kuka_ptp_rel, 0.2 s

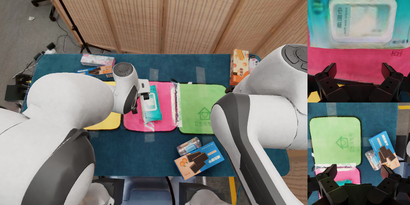R joints 0 -41 0 -154 -1 113 45, 332 -255 315, 1 -1 -100, -100 0 -1, 85. L joints -33 18 14 -140 -10 157 23, 462 106 49, 0 0 -100, -98 -21 0, 85. Camera 152 -20 864, 36 3 -93, 5 -100 -1

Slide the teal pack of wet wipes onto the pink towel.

L: PTP_REL {A1 -0.67, A2 -7.20, A3 2.33, A4 -1.20, A5 4.35, A6 -5.66, A7 -2.24}
